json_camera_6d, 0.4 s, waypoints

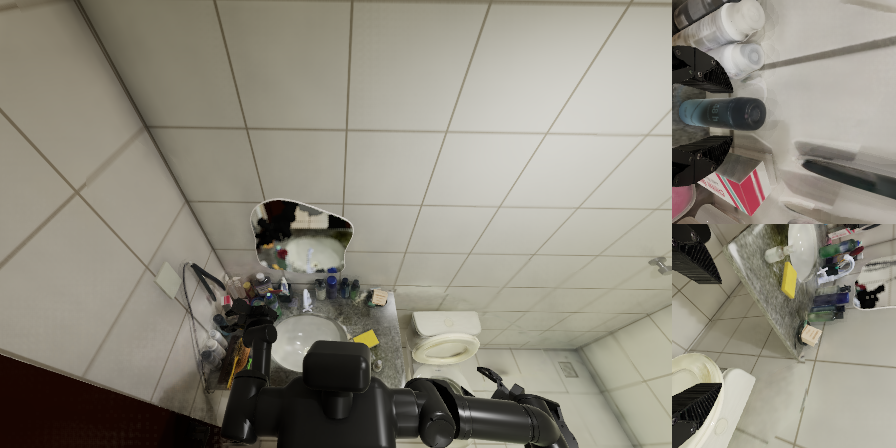R 528 615 1055, -56 -23 80, 79 -45 42, 105. L -506 446 1199, -88 26 39, 8 -73 68, 51. Camera 1309, 1 -68 -73
{"right": {"position": [0.528, 0.615, 1.055], "rotation": [-0.262, -0.866, -0.426, 0.789, -0.446, 0.423], "gripper": 0.105}, "left": {"position": [-0.506, 0.446, 1.199], "rotation": [-0.462, -0.629, -0.624, 0.078, -0.731, 0.678], "gripper": 0.051}}

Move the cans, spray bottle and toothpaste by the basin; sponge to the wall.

{"right": {"position": [0.528, 0.615, 1.055], "rotation": [-0.261, -0.867, -0.425, 0.789, -0.445, 0.423], "gripper": 0.105}, "left": {"position": [-0.521, 0.450, 1.204], "rotation": [-0.461, -0.624, -0.631, 0.060, -0.731, 0.680], "gripper": 0.050}}
